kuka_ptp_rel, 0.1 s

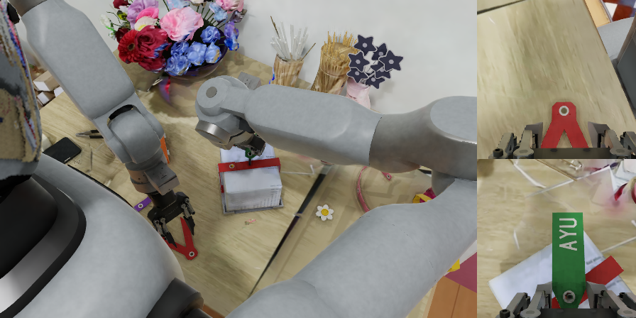R joints 25 73 -77 107 151 2 74, 461 28 150, 43 3 -90, 7 -100 0, 33. L joints 135 60 -56 -128 -62 18 7, 221 67 57, -11 -33 -94, -95 32 0, 46. Camera -14 -225 848, 50 31 -81, 52 -85 0

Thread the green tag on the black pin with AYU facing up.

R: PTP_REL {A1 -0.21, A2 0.07, A3 -0.18, A4 -0.14, A5 -0.23, A6 0.09, A7 -0.17}
R: GRIP(23.2)
L: GRIP(46.5)
